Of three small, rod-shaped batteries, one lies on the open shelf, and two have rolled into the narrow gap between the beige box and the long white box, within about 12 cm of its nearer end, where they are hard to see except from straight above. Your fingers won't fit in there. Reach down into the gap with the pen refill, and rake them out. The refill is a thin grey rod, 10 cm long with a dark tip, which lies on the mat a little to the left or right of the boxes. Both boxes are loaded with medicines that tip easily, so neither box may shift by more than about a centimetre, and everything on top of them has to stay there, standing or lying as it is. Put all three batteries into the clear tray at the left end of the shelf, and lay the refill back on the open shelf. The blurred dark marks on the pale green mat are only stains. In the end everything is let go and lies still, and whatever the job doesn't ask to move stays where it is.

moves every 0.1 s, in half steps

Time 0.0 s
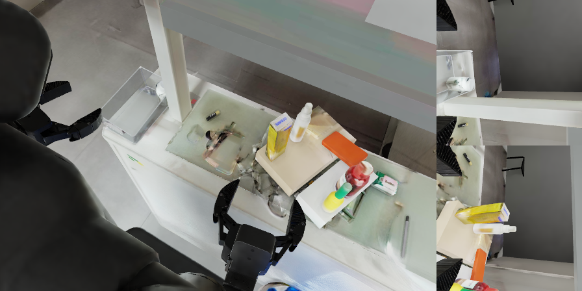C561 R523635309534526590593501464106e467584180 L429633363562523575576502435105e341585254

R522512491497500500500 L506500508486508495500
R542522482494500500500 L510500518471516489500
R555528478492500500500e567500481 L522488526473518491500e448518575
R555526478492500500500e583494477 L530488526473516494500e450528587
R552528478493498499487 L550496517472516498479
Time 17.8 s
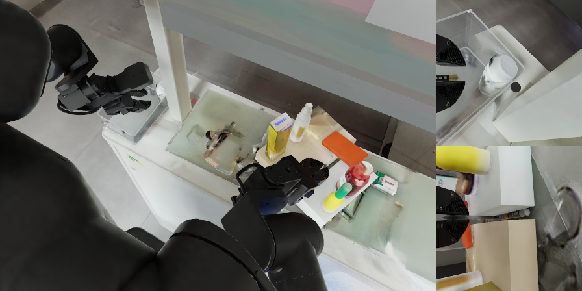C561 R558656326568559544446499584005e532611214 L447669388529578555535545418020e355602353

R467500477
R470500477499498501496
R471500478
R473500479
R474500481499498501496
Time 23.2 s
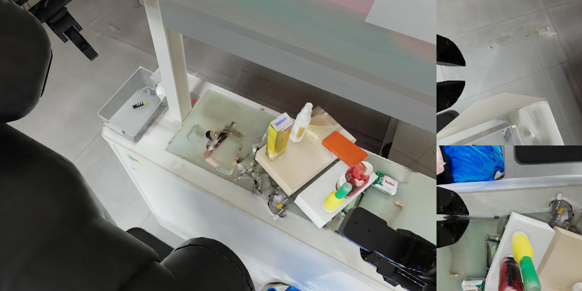C561 R574655283502594535555470578005e520601193 L412647410510596524566511426020e345574360

R549516495520524528496 L454498522487484499500
R551518493520522525496 L471498513493490499500
R549518495520522525496 L490496507
R547518495522522526496 Le499484501
R545518496522522526496 Le497482503
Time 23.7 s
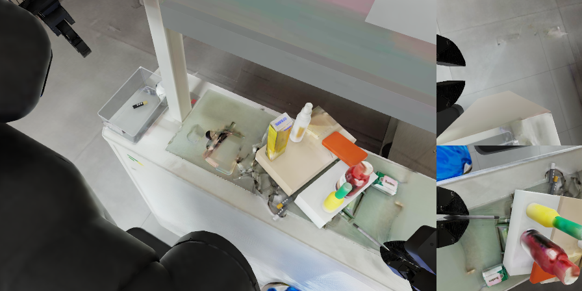C561 R585658282488583554575472560005e523605198 L407646412510597520571507430020e344572360

R545520493522522526496e522506521
R542522493522520526496e523506522
R542524491520520525496
R539524493522520526496
R532528495519518524496
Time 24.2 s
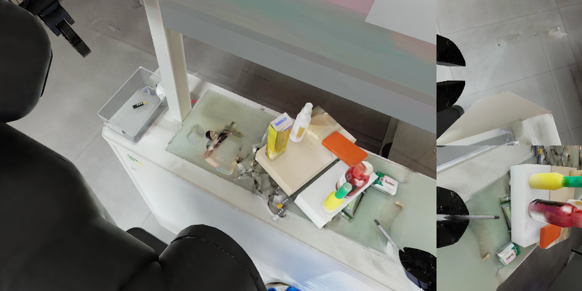C561 R596663281482567572589480541005e529607205 L407646412510597520570508429020e344571360

R525532497513516518496
R518528498510512512496
R508518500506506508496 Le499484501
R500518500 Le499484501
R497518500
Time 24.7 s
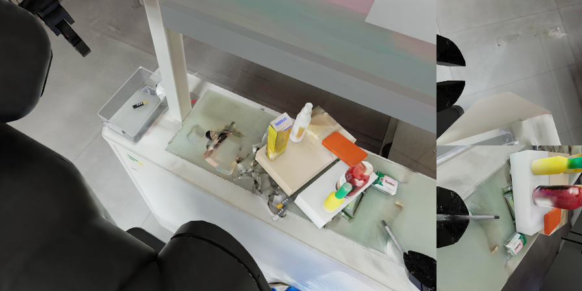C561 R599667281482561577593485533005e531609210 L407646412510597520571508430020e344569360

R499520499
R499522499
R497522500
R499520501501502501496
R499514501
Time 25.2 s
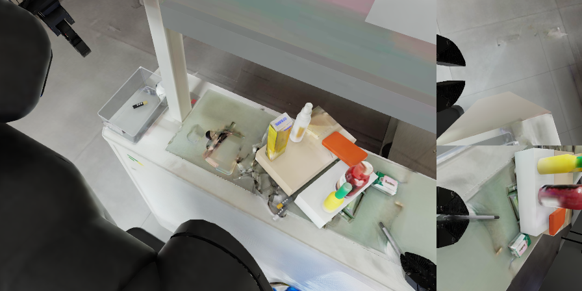C561 R599671281482560578593485533005e532610212 L407646412510597520571508430020e344569360

R496510499499502501518
R497506500499500501518
R496506499499500501514
R499506499500500500506
R499504499
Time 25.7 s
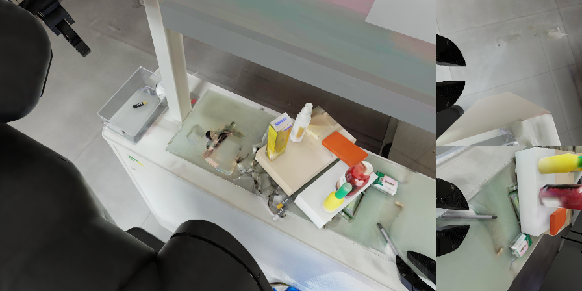C561 R599671281483560578593485533021e532610212 L407646412510597520571508430020e343569360

R499504499
R497504500
hold
hold
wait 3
R487478490507500498500
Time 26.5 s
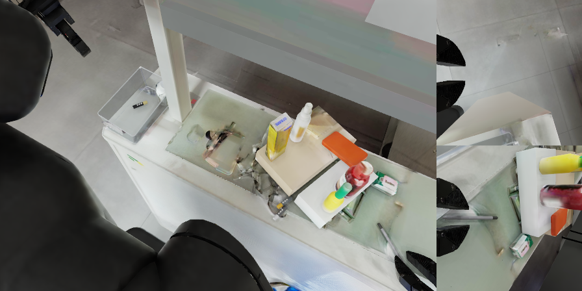C561 R598671280483560578593485533022e531611211 L407646412510597520571508430020e343569360

R474454481515498495500
R458460468521500495500
R448478464523502497500
R441486460521504501500
R444478460521504501500
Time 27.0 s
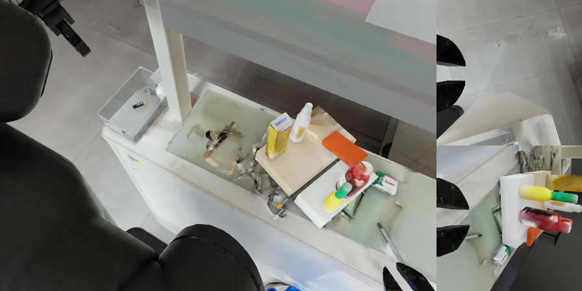C561 R586664273484544588593477528022e518613204 L407646412510597520571508430020e343569360

R447470460520506502500
R450466463520506505500
R454458464517506508506e447486460
R458454466513508510506e448476456
R457450467509506514505
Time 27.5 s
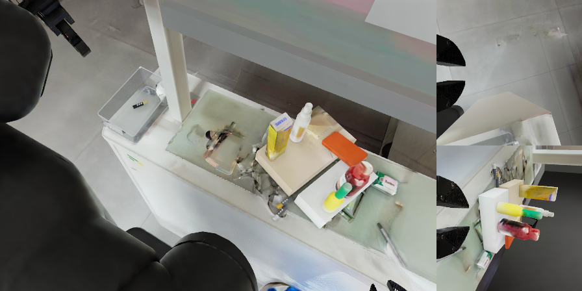C561 R574653265487529595596480519026e504611196 L407646412510597520571508430020e343569360

R461444471509508517500
R470436479506510517500
R473434482503510520500
R474432492501512523500e461432446
R477432501496514524500e463420443
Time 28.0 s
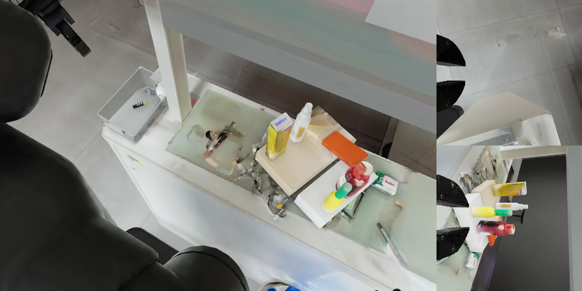C561 R568637262493522597600498507028e492600185 L407646412510597520571508430020e343569360

R473438513491514527500
R477438525488516527500
R477450539484518526500
R478460549479520525500e491410466
R476478560478518523500e505418472
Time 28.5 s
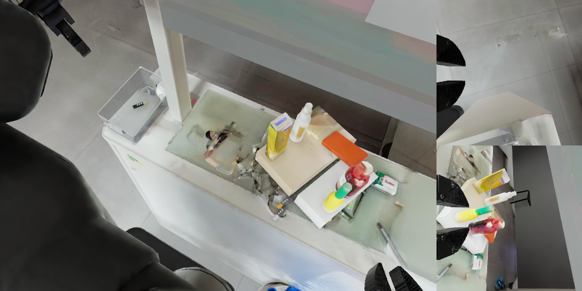C561 R564625271506534594596523486028e485582176 L407646412510597520571508430020e343569360

R473496566475516520500
R473510569476516513500
R470518566478514509500
R469528562480514509500
R470534557480514506500
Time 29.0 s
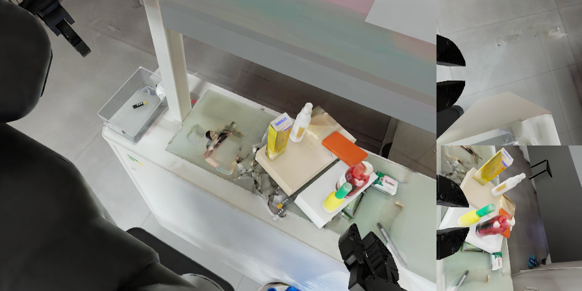C561 R559631285517554582589528463028e492576174 L407646412510597520571508430020e343569360

R467540555483512503500
R464544552484510502500
R461548546486512503500e541526512
R460550545486512500500e541530515
R456552541487512499500
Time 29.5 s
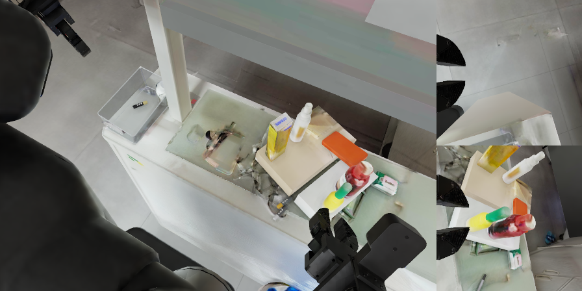C561 R553644295529566569582521447028e501583177 L407646412510597520571508430020e343569360

R453552541489510500500
R451552536489512500500
R453552535489512497500
R451546531491510497500
R457538528493508499500
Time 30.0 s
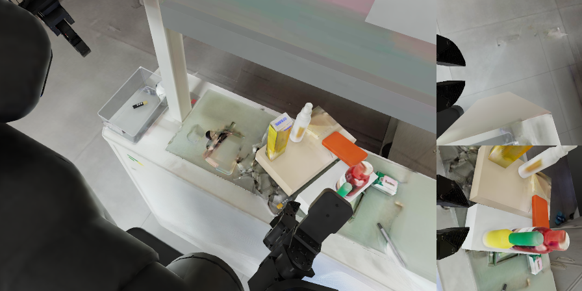C561 R543657302539572557575511435028e504596184 L407646412510597520571508430020e343569360

R467534521494508500500
R479520513
R482516510497504500500e505514513
R487516507496506499500e506516514
R482516510496502499500
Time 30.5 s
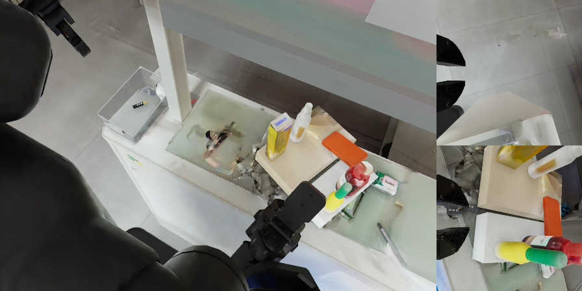C561 R539663304543574552571508430028e503603188 L407646412510597520571508430020e343569360

R487512507499502499500
R487512507499502499500
R490512504497504500500
R490512507
R490512507499504499500
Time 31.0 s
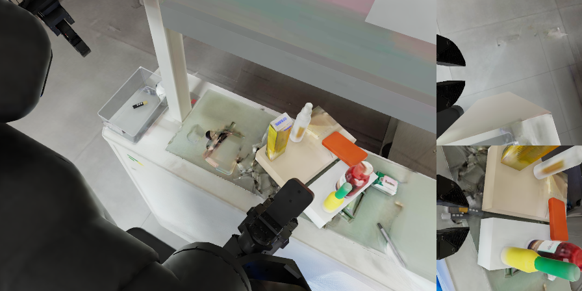C561 R536665305545574549570505428028e502607191 L407646412510597520571508430020e343569360

R494508503
R494502503
hold
hold
R501506501
R501512501
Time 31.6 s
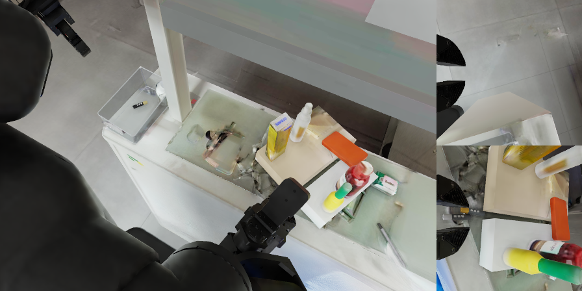C561 R536667305546574549569505428028e501608191 L407646412510597520571508430020e343569360

R499514501
R499512501
R501514501
R500514500
R500514500
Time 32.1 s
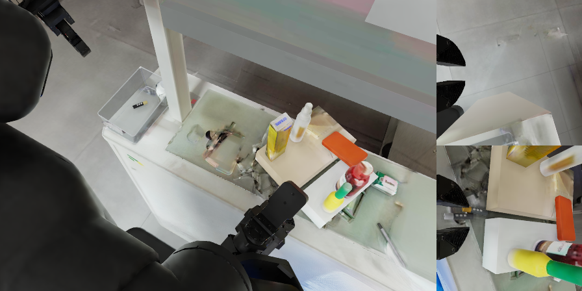C561 R536670305546574549569505428028e500608192 L407646412510597520571508430020e343569360

R499514501
R499512501
R499510501
R500510500
R500510500
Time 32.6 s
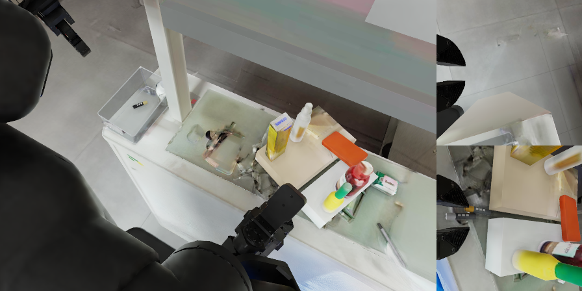C561 R536673305546574549569505428028e500608192 L407646412510597520571508430020e343569360

R500510500
R499510501
R500500500
R500500500
hold
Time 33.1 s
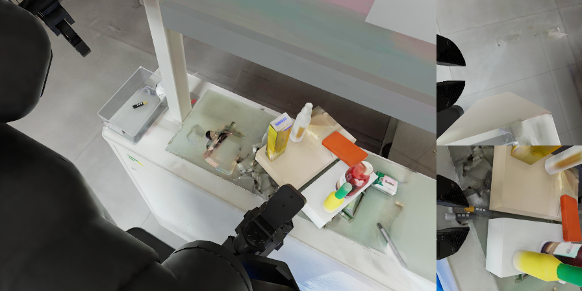C561 R536673306546574549569505428028e500609192 L407646412510597520571508430020e343569360

hold
hold
hold
R500500500501500499472
R500500500501500499472
R499502499500500500481
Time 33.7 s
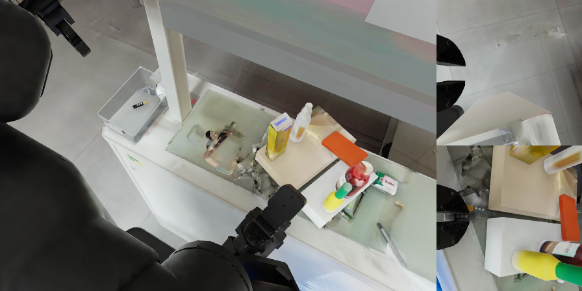C561 R536673306547574549569505428009e500608192 L407646412510597520571508430020e343569360

R499500499500500500492
R499500499500500500492
R499500499500500500492
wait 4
R496472504
R492444509500496500492
R481442532503488500492
R470458549503482497492
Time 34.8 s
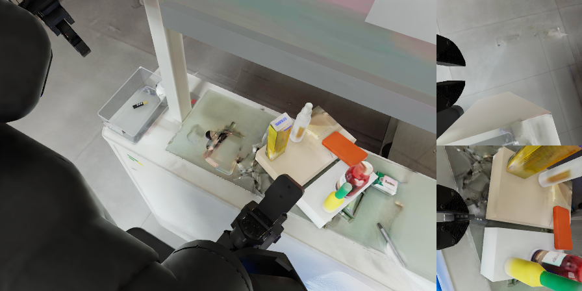C561 R532666308543575551573505431009e502609193 L407646412510597520571508430020e343569360

R457470556503478500492
R452476556504478501492
R455478556504478498492
R449478556503476500492
R448478555503476500492
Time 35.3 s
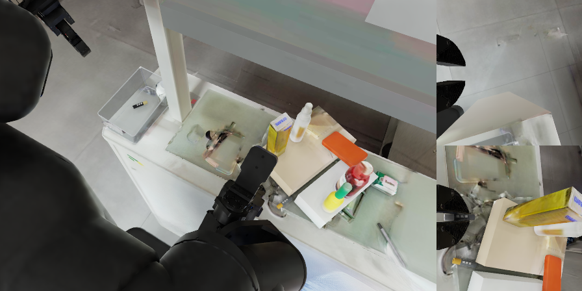C561 R520662320532575558584506446009e508615201 L407646412510597520571508430020e343569360

R452478553504476498492
R447482552504476498492
R449482551504478498492
R446482551503478500492
R447482552504476501492
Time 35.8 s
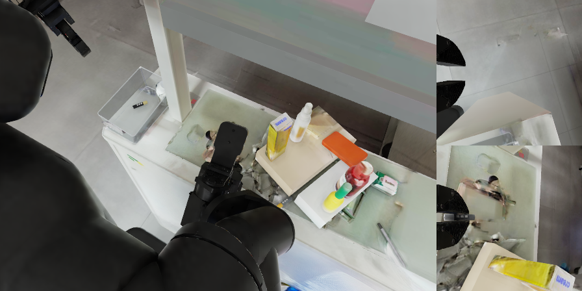C561 R504658333517574565594507467009e513622215 L407646412510597520571508430020e343569360

R447480552506476500492e520520558
R447482549504478498492
R443482548504476498492
R443482548504476498492
R442482549504476498492
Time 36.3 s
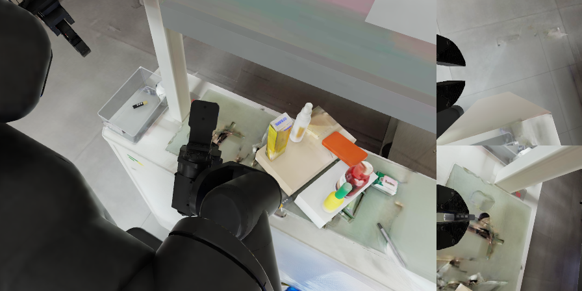C561 R490655344504572569599507488009e516627230 L407646412510597520571508430020e343569360

R442482549504478498492
R442482547504476498492
R442484547504476498492
R442484547506476497492
R440484545506476497492e524492570
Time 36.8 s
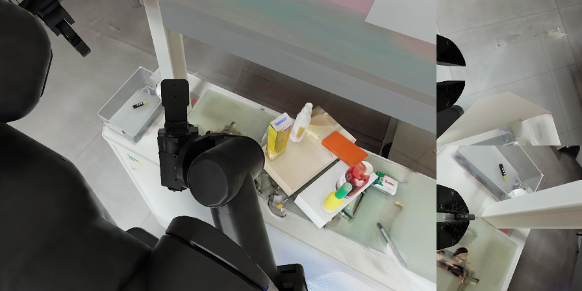C561 R474652354489570570599506509009e516629247 L407646412510597520571508430020e343569360

R442484544503476497492e527486576
R444486544501476496492
R442488547503476494492
R439488544503476497492e517476580
R440492542501476496492e523470583
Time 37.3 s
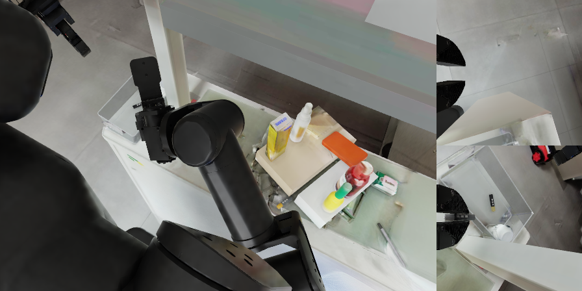C561 R458651364476570567595503531009e520625265 L407646412510597520571508430020e343569360

R444496544501478493492
R442502544498478493492
R440508542496476493492e503458586
R449522542494478492492e509450583
R458532541496480490492
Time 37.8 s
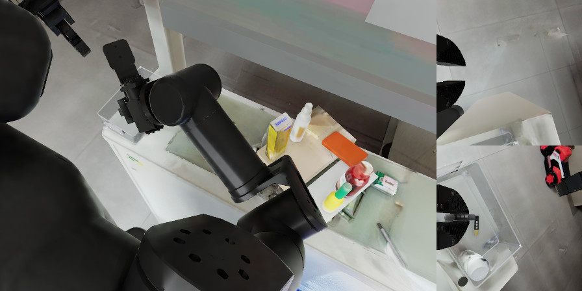C561 R444655373467574558587500549009e520617284 L407646412510597520571508430020e343569360

R470542532494484492492
R481540526494488492492
R488536521496490493492e502468538
R492516514498494496492e509474525
R499514510498496496492
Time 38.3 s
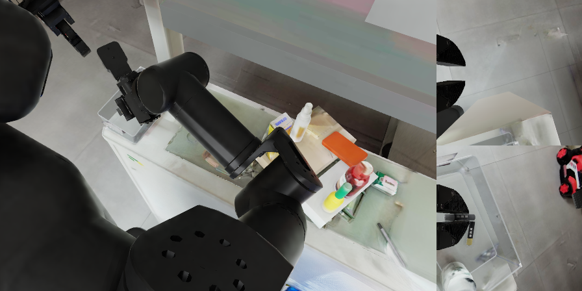C561 R440663377466579551582498557009e519610293 L407646412510597520571508430020e343569360

R495516511499496499492
R495516511499494499492
R496512510
R496508510500498497492
R495508509500496497492e500480520
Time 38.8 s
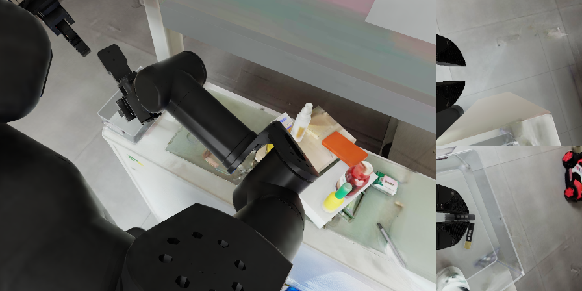C561 R438668379465580548580498560009e518609296 L407646412510597520571508430020e343569360

R496508510500496497492e503478520
R500510511500496497492
R499504507
R499496504500500500514
R499494504500500500512
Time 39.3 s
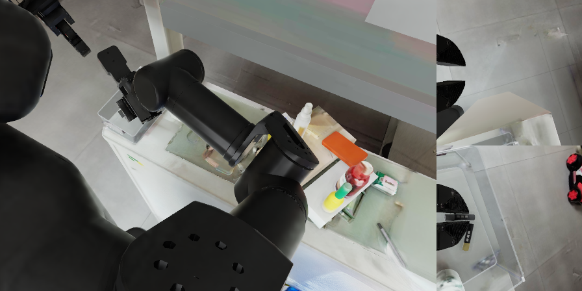C561 R438670379465581547578498562013e519606299 L407646412510597520571508430020e343569360

R500494506500500500509
R500494506
R499494504
R499494504
R500496503
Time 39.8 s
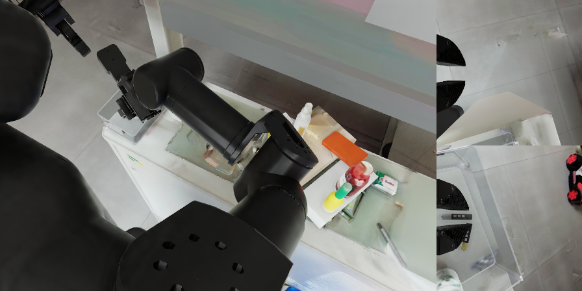C561 R438670380465581547578498562019e518606299 L407646412510597520571508430020e343569360

hold
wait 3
R501472499501502501500
R501444496
R501428496504502501500
R507426496
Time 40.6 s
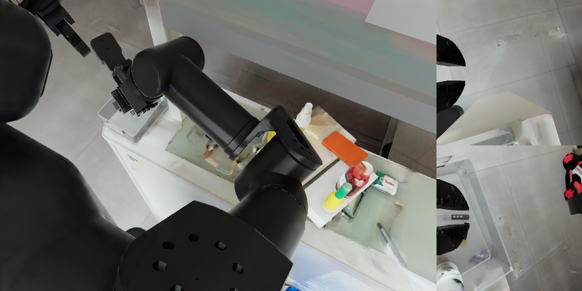C561 R438659379466581548579498561019e520605298 L407646412510597520571508430020e343569360

R521442481504510504500
R536458471507520507500
R547482456506522508508e550526439
R548490452506524508508e552522434
R557498455504526504507
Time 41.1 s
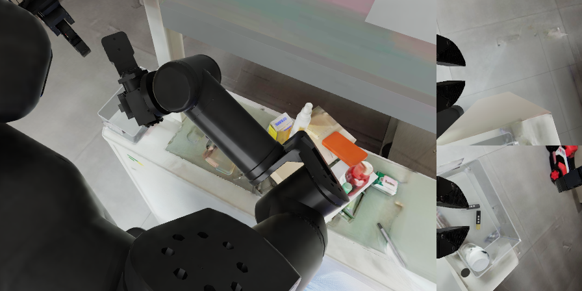C561 R449651371472576558589498545026e528610287 L407646412510597520571508430020e343569360

R550504451503524506500
R557506458503526506500
R557510458500526506500
R557510458500526506500
R557512458502526504500
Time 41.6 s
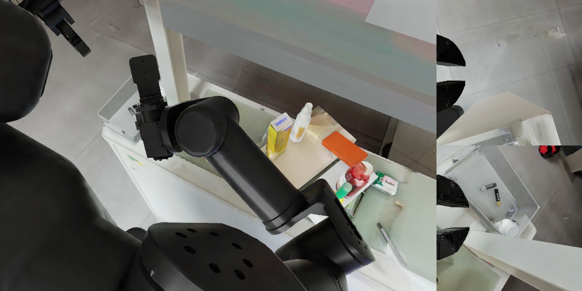C561 R462652362482574565597501525028e534615271 L407646412510597520571508430020e343569360

R558514459500528503500
R558514459500528503500
R558514459500528503500
R557516458499526501500e503508428
R556514459499526501500e498506429
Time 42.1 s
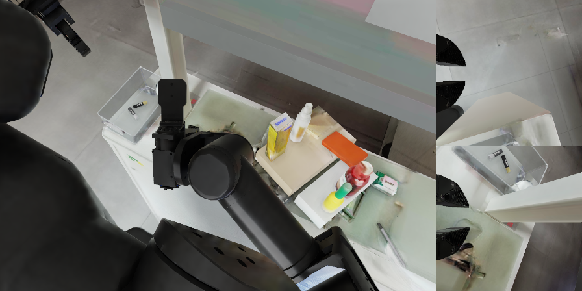C561 R479655352499573568600503498028e537617251 L407646412510597520571508430020e343569360

R558514459497528503500
R558516459497528503500
R558514459499526501500
R557514458499526501500
R557514458497528500500
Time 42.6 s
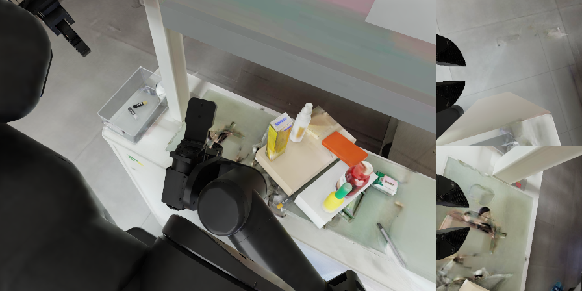C561 R494658342515574565596504474028e538615236 L407646412510597520571508430020e343569360

R557514455497528500500e492494442
R556512456500526500500e490492441
R557514455500528500500
R557514455497528500500
R557512455497526500500
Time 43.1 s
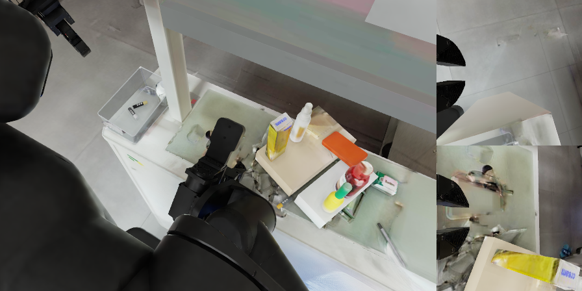C561 R509661332530575559587504451028e537613224 L407646412510597520571508430020e343569360

R557510458499526499500
R557512455499528499500e485492458
R556512456497528500500e481494459
R556512456497528500500
R556510459499528499500
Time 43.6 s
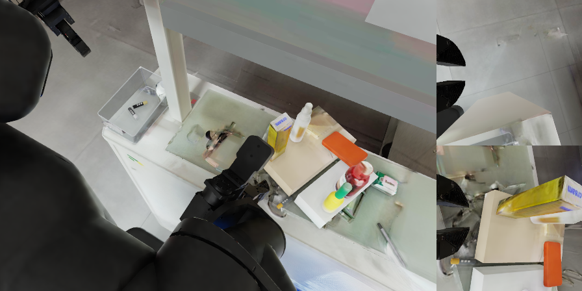C561 R523663322544575549572503431028e534610215 L407646412510597520571508430020e343569360

R554512461497524497500
R547512468497520497500
R539510476499516499500e480502478
R522506485500510500500e476506482
R518504487500508500500
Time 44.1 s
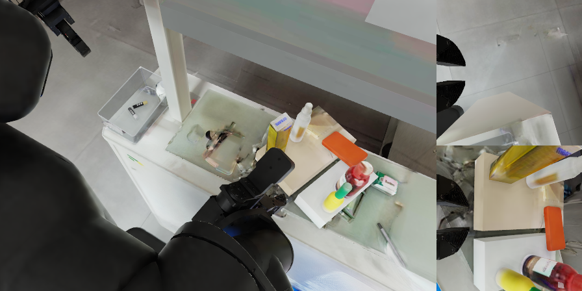C561 R533665316552575541561501421028e531609210 L407646412510597520571508430020e343569360

R520504488499508499500
R521504490500508497500
R515504493501506499500e481506491
R511504491500506500500e477508489
R512504490499506501500
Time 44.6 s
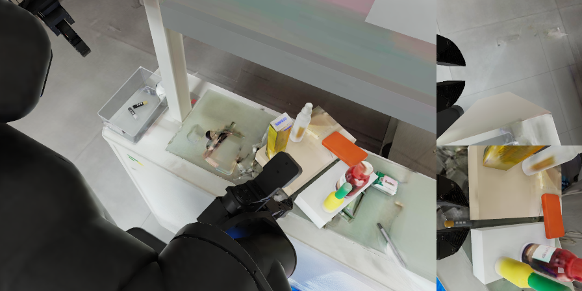C561 R537666314555575538557500418028e529610208 L407646412510597520571508430020e343569360

R514504491500506500500
R515504493499506499500
R507504496e486506495
Re486506495
hold
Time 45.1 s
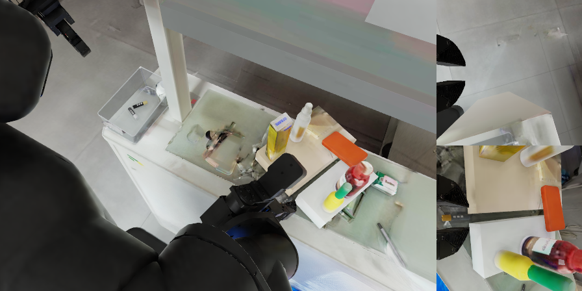C561 R539667313556575535554499416028e527611208 L407646412510597520571508430020e343569360

hold
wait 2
R500506500
R499512499
R499514499500498500500
R496516499
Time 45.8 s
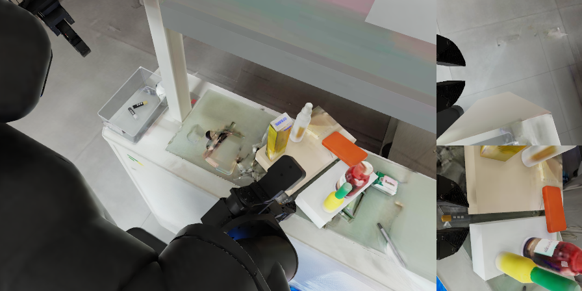C561 R539668313556574536555500416028e526611207 L407646412510597520571508430020e343569360

R497516497e477506489
R496516496e474508489
R498514496
R501514499
R501514499
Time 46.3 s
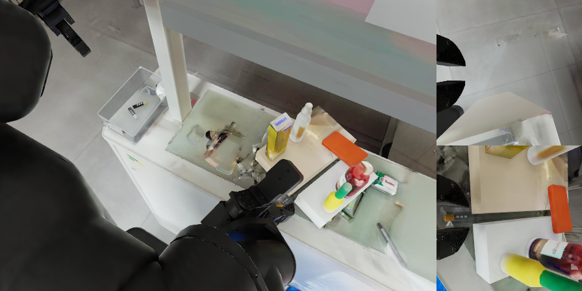C561 R539672313556574537555500416028e523613206 L407646412510597520571508430020e343569360

R499514499e480506492
R497512497e477506492
R500512497
R501510499
R500500500
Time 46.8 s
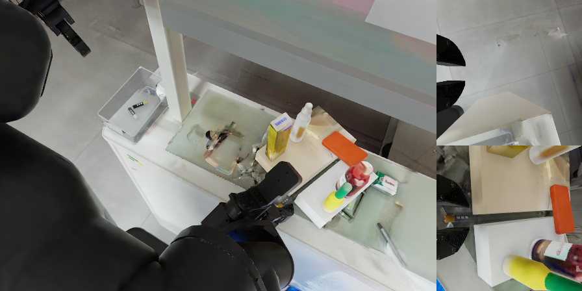C561 R539673313556574537555500416028e520614206 L407646412510597520571508430020e343569360

R500500500500500500500
hold
hold
hold
hold
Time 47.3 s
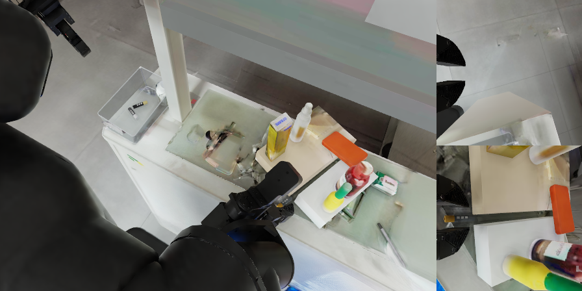C561 R539673313556574537555500416028e520614206 L407646412510597520571508430020e343569360

R499500499500500500472
R499500499500500500472
R499500499500500500481
R500500500500500500492
R500500500500500500492
R500500500500500500492
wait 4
R483478492
